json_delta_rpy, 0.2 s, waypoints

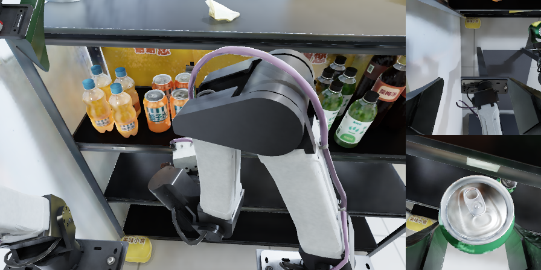R 232 17 266, 93 13 -34, 19 -97 13, 65. L 190 278 608, 46 0 -89, 1 -100 0, 87. Camera -139 -32 790, 71 4 -71, 6 -100 0

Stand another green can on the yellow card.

{"right": {"position": {"x": 8.0, "y": 14.7, "z": -17.1}, "rotation": {"roll": 7.2, "pitch": -3.2, "yaw": -5.8}, "grip": 0.28}, "left": {"position": {"x": -0.1, "y": -0.1, "z": 0.1}}}
